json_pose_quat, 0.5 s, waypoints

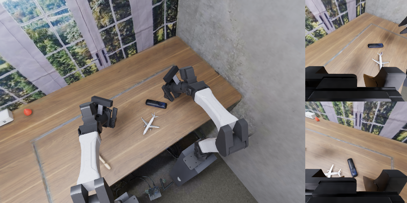R 341 -272 183, 72 26 -65, 36 -93 2, 62. L 393 68 167, 47 -58 -66, -78 -63 0, 61. Camera -48 97 991, 42 -28 -86, -56 -83 0
{"right": {"position": [0.341, -0.272, 0.183], "rotation": [0.068, -0.891, -0.171, -0.415], "gripper": 0.062}, "left": {"position": [0.393, 0.068, 0.167], "rotation": [0.177, 0.822, -0.392, 0.372], "gripper": 0.061}}

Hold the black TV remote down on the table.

{"right": {"position": [0.336, -0.278, 0.122], "rotation": [0.122, -0.874, -0.261, -0.392], "gripper": 0.065}, "left": {"position": [0.410, -0.006, 0.118], "rotation": [0.251, 0.733, -0.542, 0.327], "gripper": 0.064}}
